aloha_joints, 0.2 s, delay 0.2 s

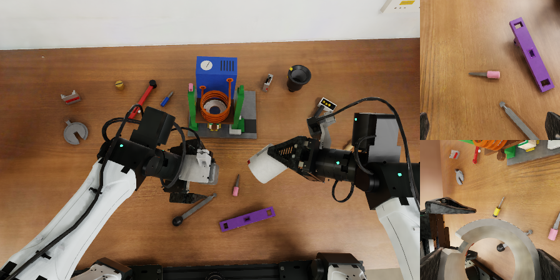R joints -4 62 53 -50 -50 24, 252 -130 232, 36 74 -56, -3 -59 -80, 65. L joints -24 83 58 -48 40 71, 229 34 160, -4 -69 -73, -99 14 -8, 94. Camera 70 30 787, 37 -2 -93, -3 -100 1
[-0.413, 1.443, 1.017, -0.840, 0.694, 1.231, 0.94, -0.067, 1.085, 0.929, -0.869, -0.876, 0.419, 0.65]

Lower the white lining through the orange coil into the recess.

[-0.317, 1.509, 1.107, -1.113, 0.949, 1.201, 0.95, -0.067, 1.085, 0.929, -0.868, -0.875, 0.419, 0.23]
